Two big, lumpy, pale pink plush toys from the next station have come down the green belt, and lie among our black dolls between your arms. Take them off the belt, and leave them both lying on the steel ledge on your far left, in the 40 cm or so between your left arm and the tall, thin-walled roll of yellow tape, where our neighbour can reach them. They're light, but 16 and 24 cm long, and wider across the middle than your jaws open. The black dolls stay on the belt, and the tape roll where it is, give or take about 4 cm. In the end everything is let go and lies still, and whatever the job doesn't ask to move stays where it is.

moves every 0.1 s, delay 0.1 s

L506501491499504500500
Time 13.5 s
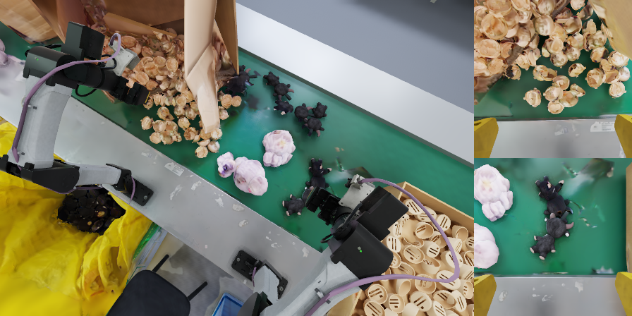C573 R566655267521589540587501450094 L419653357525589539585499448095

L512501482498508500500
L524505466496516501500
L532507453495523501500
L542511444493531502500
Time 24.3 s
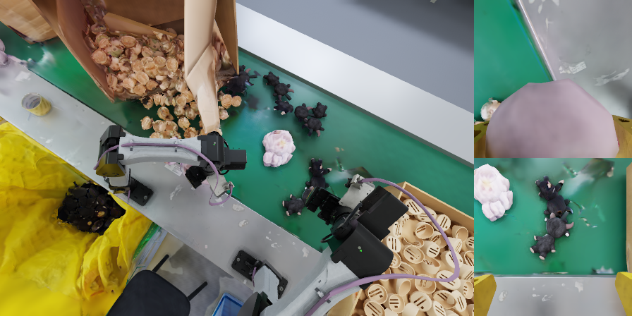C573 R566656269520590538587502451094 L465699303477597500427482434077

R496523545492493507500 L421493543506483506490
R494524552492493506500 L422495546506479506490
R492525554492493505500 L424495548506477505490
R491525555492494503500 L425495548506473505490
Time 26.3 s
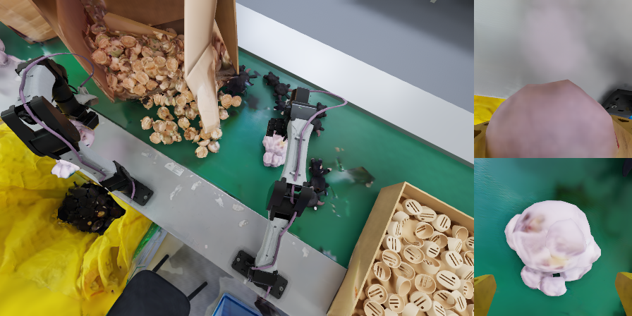C573 R547705339502599516598501482094 L350697346492596472599504485077

R500503501 L454494507507444510490
R499503501 L456493506507444509490
R499504500 L458493506507443509490
R499503500 L460493505506442508490
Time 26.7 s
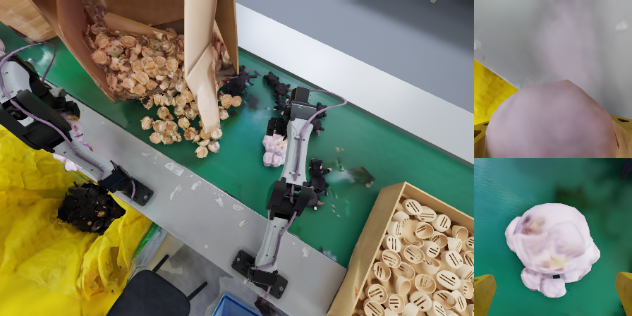C573 R547705339502599517598501482094 L333695350494598479591514540077

R498503499 L461494504506442507490
R498502499 L462496503506441506490
R498501498 L462497501507440506490
R499501498 L463501498507440505490
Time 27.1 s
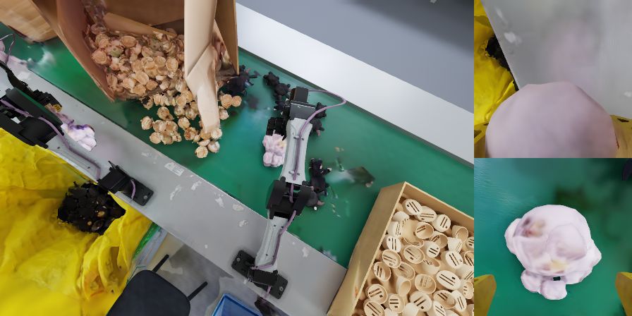C573 R547705340502599516598500482094 L318694353495599486554514583077

L462503497507440505490
L462510495507441504490
L461515493507441503490
L464524492507446503490
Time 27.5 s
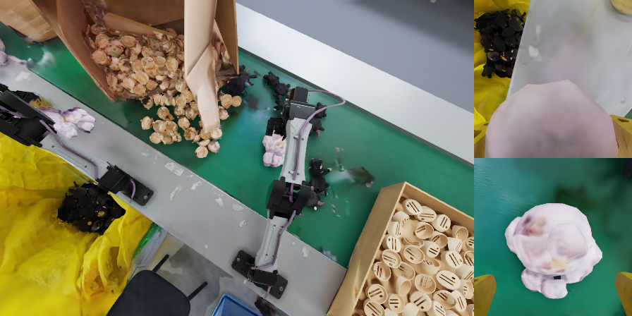C573 R547706339502599516598500482094 L305696352496600492500508600076

L465530494507450503490
L475533496506462503490
L483536498504473502490
L492530499502483501490
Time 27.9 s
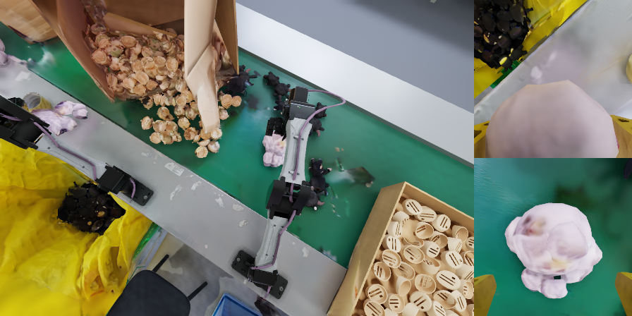C573 R547706339502599516598500482094 L297705349496600496461503592076

L494522501502490502490
L494513500501494502490
L496507499501496501490
L496502499500497501490
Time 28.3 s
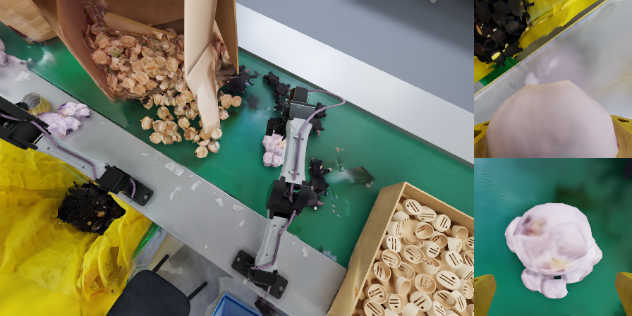C573 R547706339502599516598500482094 L297710350496600497455501589076

L498502498500497500490
L498502497500497500490
L498502497
L498502497
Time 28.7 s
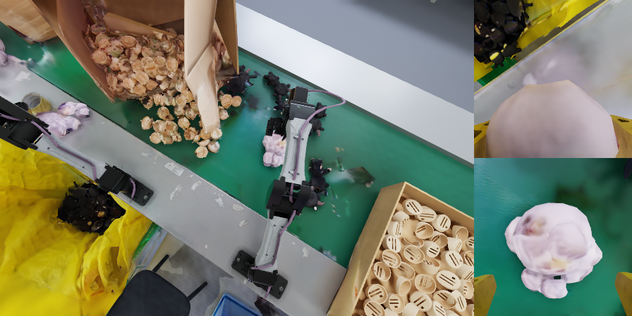C573 R547706339502599515598500482094 L297710350496600497454500589076

L499502497
L500502498
L501502499
L501502499
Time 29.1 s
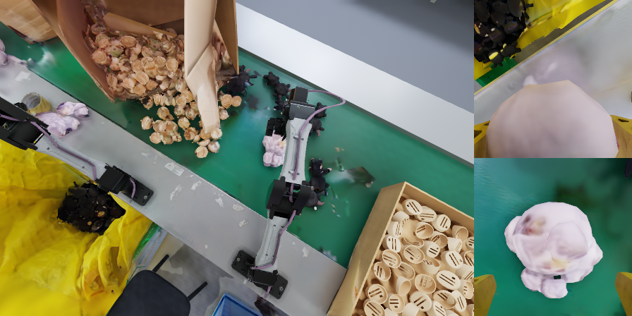C573 R547706339502599515598500482094 L296710350495600497453500588076

L501502499
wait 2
R501511501499500500500 L500501500499500500519
R502523502498500500500 L500500500499500500519
R503534503 L500500500499500500517
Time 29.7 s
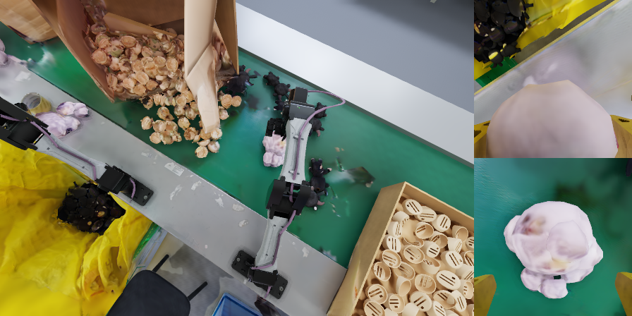C573 R547708339502599513598500482094 L296711350495600497452500588093

R504539505499500500500
R504535507 L500490501
R504526509 L500480502500500501500
R503515509503500500500 L501458503502501503500
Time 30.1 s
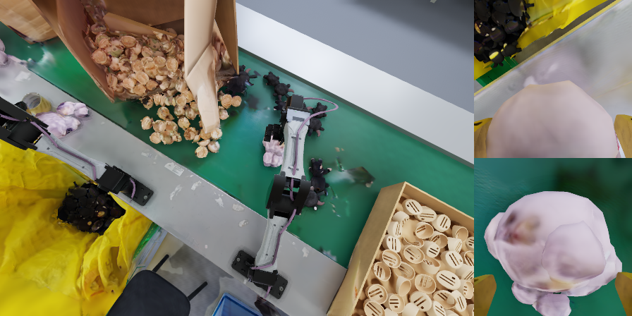C573 R547719338501599510598501482094 L296710350495600497452500588094

R503508508 L504442503503501505500
R494505507502493501500 L526438507501515505500
R488505506501487501500 L548440511498528504500
R477505504501476501500 L570451512495542502500
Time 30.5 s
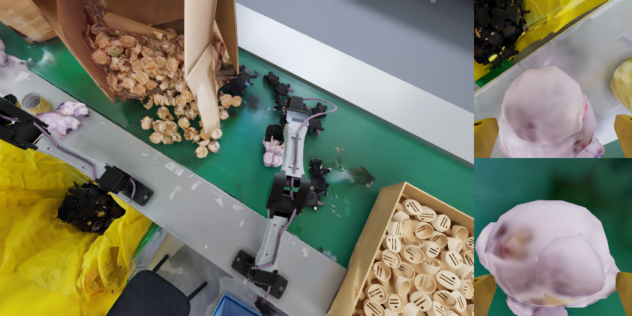C573 R548720339503599512599499484094 L299697351492600498459498591094

R466505503500467502500 L577462511494549502500
R457503499500459502500 L577477503492553501500
R452499497501455503500 L571487497492553501500
R450498490500453503500 L567491497494554502500
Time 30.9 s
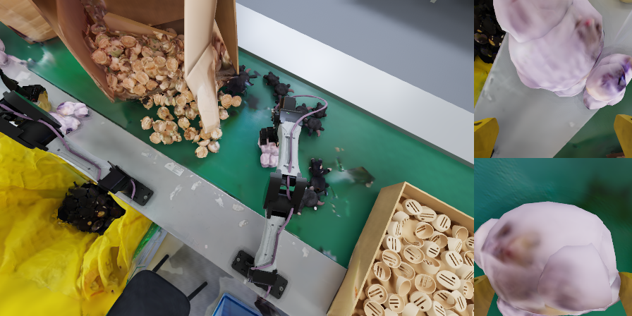C573 R540722339501599512599497515095 L326691354493600493509507599094

R451498486500452504500 L565491498496555504500
R453498481500452505500 L565489500499555505500
R456497478500452505500 L565488501502555506500
R460497474500452505500 L564489500504555506500
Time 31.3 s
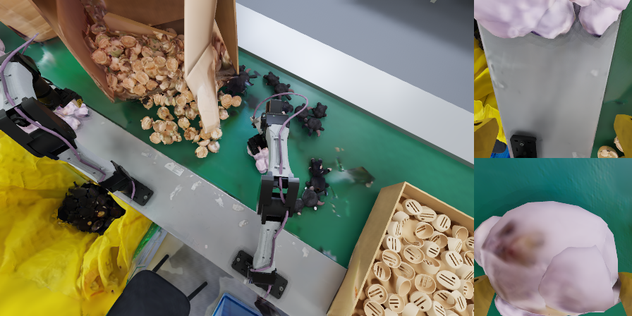C573 R528722335496599509583498556095 L349691352490599492560513579094

R462497471500452505500 L563490499505554506500
R466496467500451505500 L563491497507554506500
R470495465500451505500 L563492496509554505500
R475495462500451505500 L562492494511553505500
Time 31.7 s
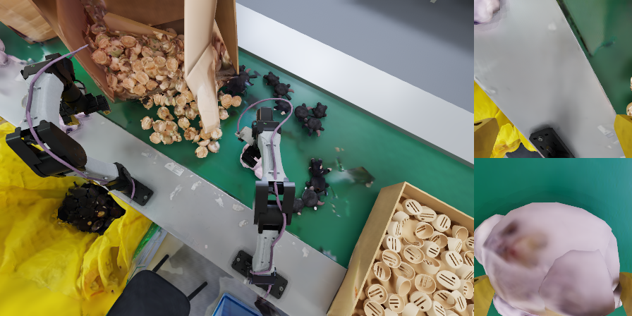C573 R520722326492600505551500586095 L372690349485599502593514535094

R479495461500452505500 L562492493513553504500
R484494462500453504500 L560494492514553503500
R488493463500455504500 L558496491514553502500
R491493470500462504500 L557499491514553501500
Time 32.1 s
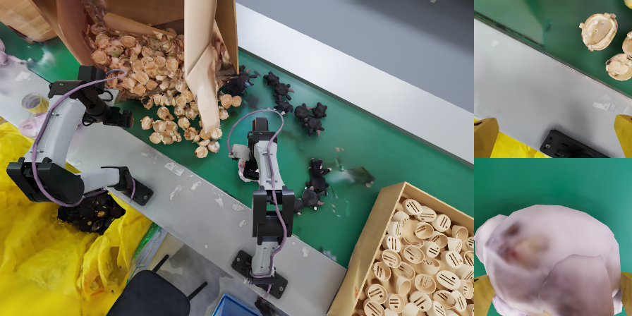C573 R516722314489599499510502599095 L391690345488597519597516481094

R493493476500469504500 L557501491515553500500
R493492486501479504500 L558503491515553499500
R494492491501487504500 L560503491515553498500
R496479495501493503500 L562503490515553497500
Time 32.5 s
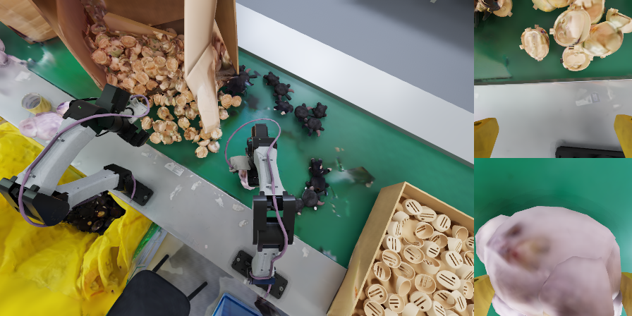C573 R515722309489599496487503599095 L409694339501595532571522433094

R498467498501497503500 L564503489515553496500
R510447494502505502500 L565503486515553495500
R522431492504512501500 L567502483515553494500
R538427480504522499500 L570500480515553493500
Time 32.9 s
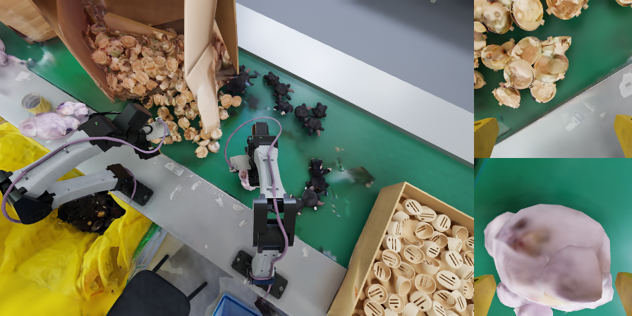C573 R517714310489599498488501599095 L426698332518592535525530408094

R551431470504531498500 L573499477515553492500
R557445458503537497500 L576498476516552491500
R557456452502541496500 L579497475516552490500
R551470448502541496500 L583496475518551488500
